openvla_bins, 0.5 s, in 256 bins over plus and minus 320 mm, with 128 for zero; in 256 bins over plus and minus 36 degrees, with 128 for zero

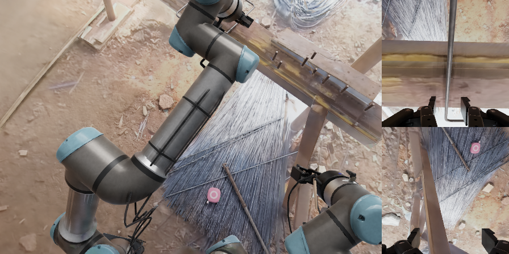R 339 122 798, 7 -14 99, -98 -19 5, 87. L 151 -346 916, 37 -12 92, -75 -62 23, 40. Camera 1506, 0 -35 -94

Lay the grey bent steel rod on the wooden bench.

128 128 128 128 128 128 253 116 134 102 128 128 128 147
